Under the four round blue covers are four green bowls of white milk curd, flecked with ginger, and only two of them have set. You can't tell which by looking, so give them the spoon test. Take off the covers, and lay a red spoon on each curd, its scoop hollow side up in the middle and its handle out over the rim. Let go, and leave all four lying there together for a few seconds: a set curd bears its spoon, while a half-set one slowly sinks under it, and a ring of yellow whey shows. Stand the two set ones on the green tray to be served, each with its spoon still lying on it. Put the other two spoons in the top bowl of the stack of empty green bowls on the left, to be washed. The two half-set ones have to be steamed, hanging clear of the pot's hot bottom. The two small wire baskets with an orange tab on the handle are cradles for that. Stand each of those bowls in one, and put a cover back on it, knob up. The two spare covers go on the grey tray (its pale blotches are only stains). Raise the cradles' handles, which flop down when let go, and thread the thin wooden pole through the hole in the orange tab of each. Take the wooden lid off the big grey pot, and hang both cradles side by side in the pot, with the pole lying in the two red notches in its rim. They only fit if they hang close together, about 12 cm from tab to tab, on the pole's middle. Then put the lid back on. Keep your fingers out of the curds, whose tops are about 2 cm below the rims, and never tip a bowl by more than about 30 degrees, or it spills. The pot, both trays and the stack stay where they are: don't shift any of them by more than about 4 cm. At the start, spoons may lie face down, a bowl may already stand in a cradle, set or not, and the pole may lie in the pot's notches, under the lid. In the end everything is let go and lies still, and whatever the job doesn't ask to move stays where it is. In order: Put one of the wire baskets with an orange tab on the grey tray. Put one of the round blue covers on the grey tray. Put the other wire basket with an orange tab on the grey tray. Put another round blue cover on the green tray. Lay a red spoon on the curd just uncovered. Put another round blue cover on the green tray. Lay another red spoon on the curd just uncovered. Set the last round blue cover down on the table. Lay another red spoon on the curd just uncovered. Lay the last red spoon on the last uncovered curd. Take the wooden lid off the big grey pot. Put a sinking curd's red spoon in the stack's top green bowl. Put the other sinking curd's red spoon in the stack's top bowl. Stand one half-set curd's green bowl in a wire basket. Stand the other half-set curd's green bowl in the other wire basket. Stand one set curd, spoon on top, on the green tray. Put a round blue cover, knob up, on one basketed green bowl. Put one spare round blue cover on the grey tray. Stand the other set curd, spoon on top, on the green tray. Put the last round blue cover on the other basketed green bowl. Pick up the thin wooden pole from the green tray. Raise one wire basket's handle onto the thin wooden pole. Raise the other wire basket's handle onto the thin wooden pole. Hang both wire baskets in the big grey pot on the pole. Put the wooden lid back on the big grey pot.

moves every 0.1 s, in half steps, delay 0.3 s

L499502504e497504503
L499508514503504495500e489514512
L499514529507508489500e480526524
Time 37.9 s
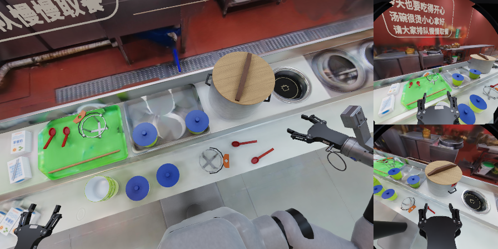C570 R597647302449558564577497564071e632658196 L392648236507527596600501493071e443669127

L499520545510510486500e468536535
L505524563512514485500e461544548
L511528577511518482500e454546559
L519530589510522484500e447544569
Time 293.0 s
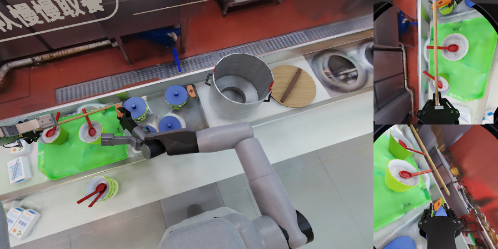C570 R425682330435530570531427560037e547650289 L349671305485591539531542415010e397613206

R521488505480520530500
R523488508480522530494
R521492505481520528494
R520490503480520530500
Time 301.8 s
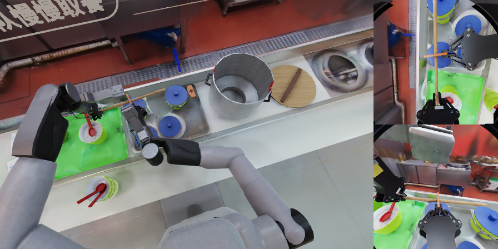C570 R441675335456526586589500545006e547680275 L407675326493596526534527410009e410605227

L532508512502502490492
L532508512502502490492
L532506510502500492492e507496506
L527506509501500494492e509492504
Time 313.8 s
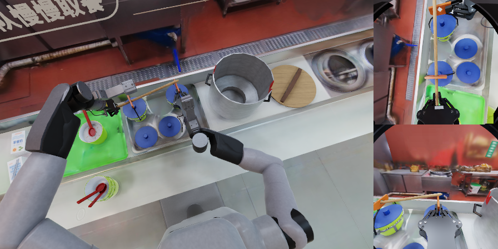C570 R491673353466510594594499534006e588687268 L423677332507595532539527412010e412607230

R515492508
R513492507
R513492507
R513490507502498500495
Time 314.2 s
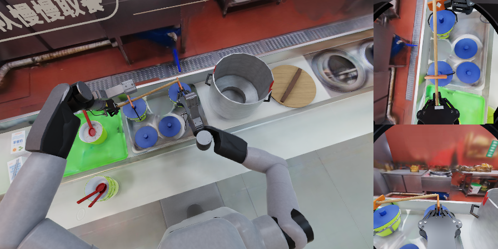C570 R494672355466510593594500534006e591686267 L423677332507595532539527412010e412607230

R511490507 L498500500500500502492
R511490507 Le509490504
R509492506 L498498500497500503492e509490504
R509492504 L496498499
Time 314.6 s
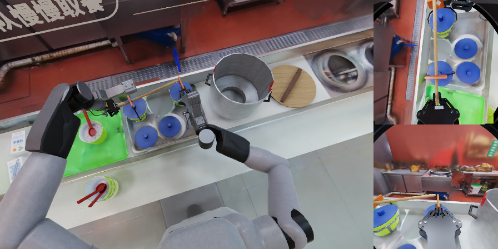C570 R496672356465510593594499535006e593685267 L423677332507595532538527412010e412607230

R509492504
R507492504 L500498500500500502492
R507492504
R507492504
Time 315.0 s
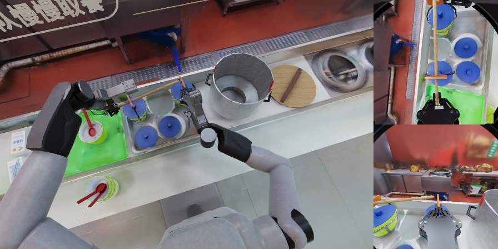C570 R498672357465510593594499535006e594685267 L423677332505595530538526411010e413606231

R505492503 L498496500499500506492
R503490503 L496494499496500509492
R501492502 L498492500495502511492
R501492502 L498494500498500510492
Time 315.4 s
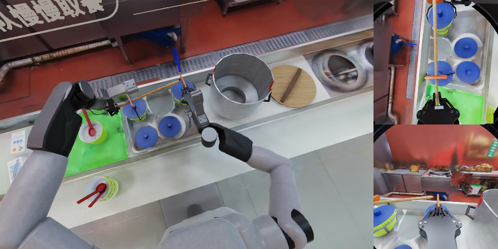C570 R499672357465510593594499535006e595684267 L423677332504595530538527411010e414605231

R502492500 L498494500498500508492
R502492500 L498494500498500508492
R501492502 L500496500499500506492
R501492502
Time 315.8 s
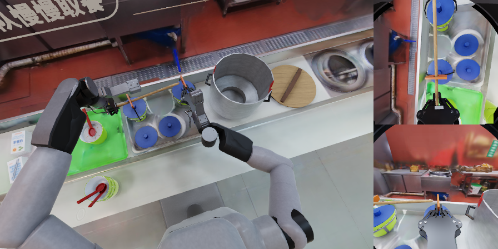C570 R499672357465510593594499535006e595684267 L423676332498596528536527410010e416604233

R502492500
R502492500
R501492502
R501492502
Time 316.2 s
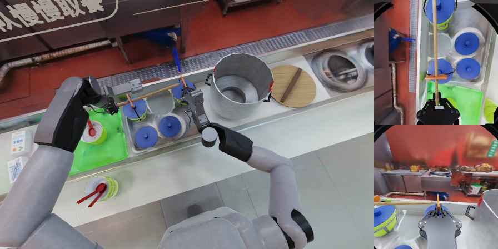C570 R499672357465510593594499535006e595684267 L423675332495596527535527410010e417603233

R502492500
R502492500
R501492502
R501492502
R502492500
R502492500
R501492502
R491492496
R482494491
R480496491
R483496494
R483494496
R481494495
R479494493
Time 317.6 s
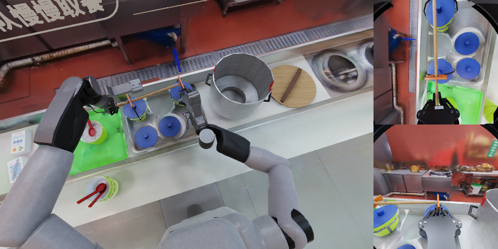C570 R496672356465510593594500535006e592685267 L423675332495596527535527410010e417603233

R477494492
R472494489
R481494493
R479494493
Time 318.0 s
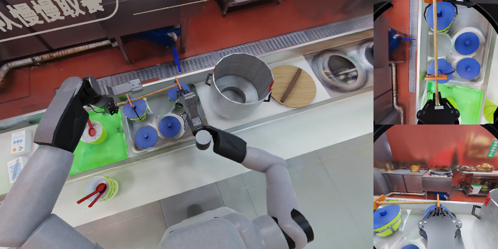C570 R492673355465510593594500535006e589686268 L423675332495596527535527410010e417603233

R475496492
R469496490
R469496490
R469496490
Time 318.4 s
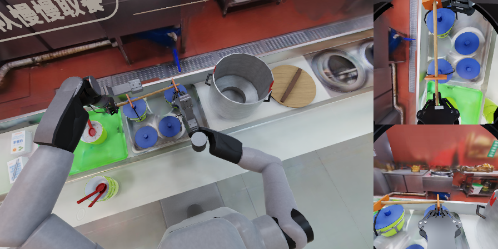C570 R488673353465510593594500535006e586687268 L423675332495596527535527410009e417603233

R470496488
R483496494
R481496493
R477496492
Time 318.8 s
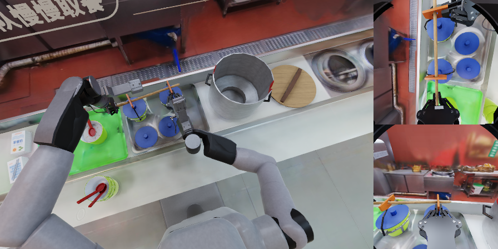C570 R482673351465510593594500535006e580688269 L423675332495596527535527410009e417603233

R470496488
R469496490
R469498490
R470498488
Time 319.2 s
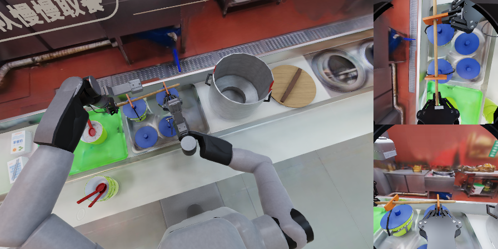C570 R479673349465510593594500535006e577689269 L423675332495596527535527410009e417603233

R476496490
R477498492e478510490 L500498500497500503492
R479502493e479512486 L498496500497500505492
R481504493 L498496500498500508492
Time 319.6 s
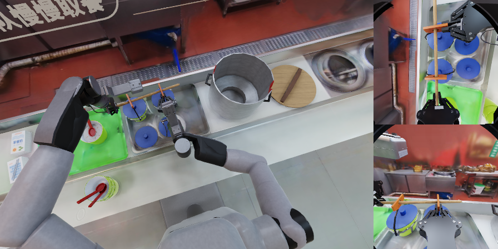C570 R473674347465510593594500535006e572690269 L423675332495596527535527410009e418602234

R488500497501500502525 L496498499
R494498499502498500525
R498500500500498500520
R502502500500500500505
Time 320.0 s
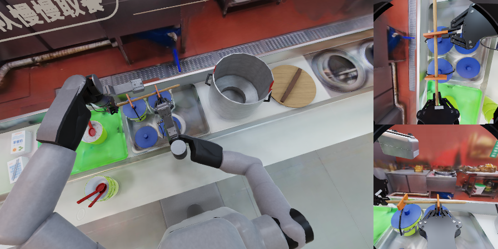C570 R470674346465509593594500535008e568691268 L423675332492596526534527410009e419602234

hold
hold
hold
R505500495500498500500
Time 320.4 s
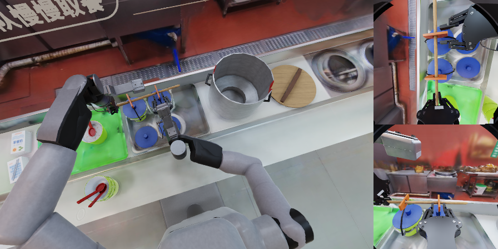C570 R469674346465509593593500536030e568691267 L423674332491596526534527410009e419602234

R507500487500494500500
R506500485500492500500
R504500491
R504502493500496498500
R504502491
R507502489498496500500
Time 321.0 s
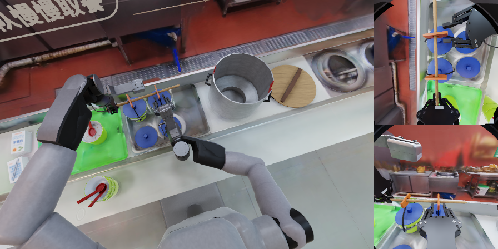C570 R470674344461508592592500539030e571691267 L423675332491596526534527410009e419602234

R505502489498494500500
R504500493
R506500493500496500500
R504500493
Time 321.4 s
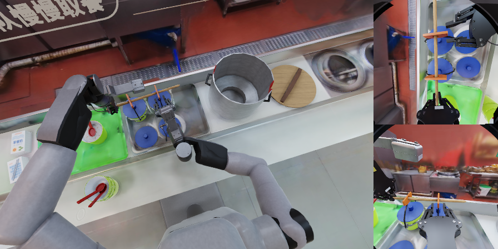C570 R471673342459509591591500541030e573691267 L423675332491596526534527410009e419602234

R505502495500498500500
R503500495500496500500
R503500495
Re501504494
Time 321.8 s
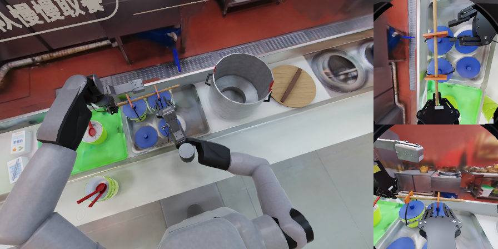C570 R472673340457509590590500543030e576691266 L423675332491596526534527410009e419602234

R501500496
R501500494500498500500
R500500492500496500500
R503500495
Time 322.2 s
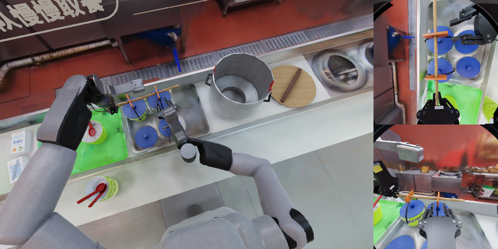C570 R472673340455509589589500545030e577692266 L423675332491596526534527410009e419602234

R503500495500496500500
R503500495
R505500497
hold
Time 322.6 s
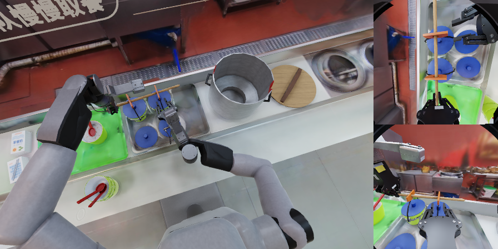C570 R472673338454508588588500547030e578692265 L423675332491596526534527410009e419602234

hold
hold
hold
hold
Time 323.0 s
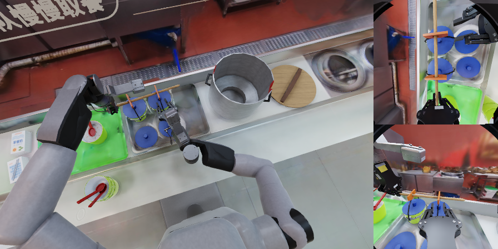C570 R473673338453508588588500548030e580691266 L423675332491596526534527410009e419602234

R493496496500496498500e501496504
R472484489508488494500e500486516
R443466479518478486500e494474533
R421456470524468479500e488460547
R409454460530462472500e488444557
R407458454536460464500e486430564
R411472451540460456500e485416566
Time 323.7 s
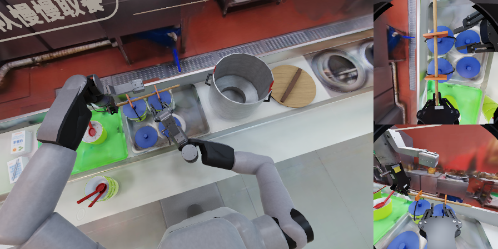C570 R465669334443506582581491557030e579688270 L423675332491596526534527410009e419602234

R426486459541462451500e488404565
R447504474541466444500e491394560
R470516495540474440500e494388550
R497524520538482439500e496384540
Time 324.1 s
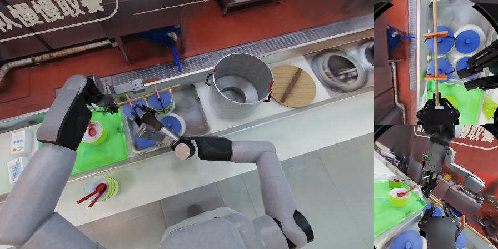C570 R446664323423507563554456572030e577674281 L423675332491596526534527410009e419602234

R520522542534490440500e500384531
R542516562531500444500e503390519
R556504572529506450500e505398512
R562498573523508456500e507412504
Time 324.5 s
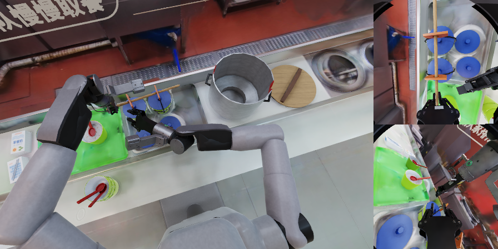C570 R441669322419527551515424564030e576653290 L423675332491596526534527410010e419602234

R561490569519510466500e509426498
R552486556515510475500e507446498
R534488536508508484500e505466497
R514492518503504495500e500486498
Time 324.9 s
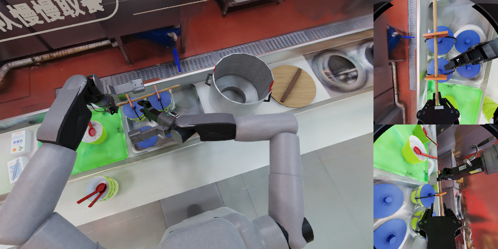C570 R452672334432544559488414550030e577635293 L423675332491596526534527410010e419602234

R504496507
R501502504
hold
hold
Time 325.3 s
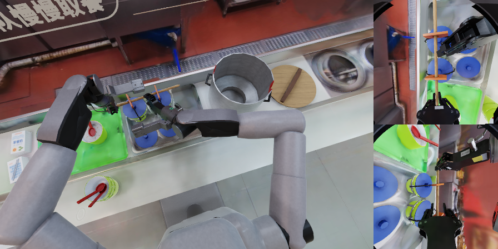C570 R457670340439547564482413547030e577629292 L423675332491596526534527410010e419602234

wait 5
R492506506
R484512513500502500500
R482516514500504500500
R482516514
R483516518
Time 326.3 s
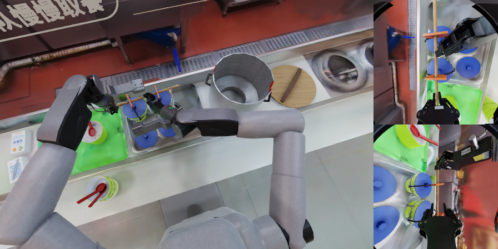C570 R456671341439547564483413547030e576629292 L423675332491596526534527410010e419602234

R489510512
R491510510
R486510513
R491508510500500498470
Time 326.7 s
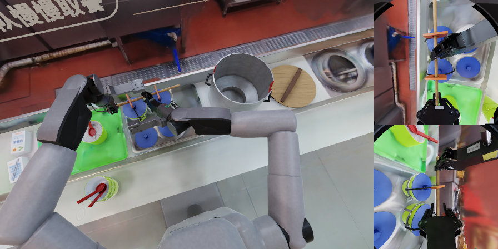C570 R453674344440547565483413547030e572631293 L423675332491596526534527410010e419602234

R497504503500500498470
R500500500500500500482
R500498500500500500492
R500498500500500500492
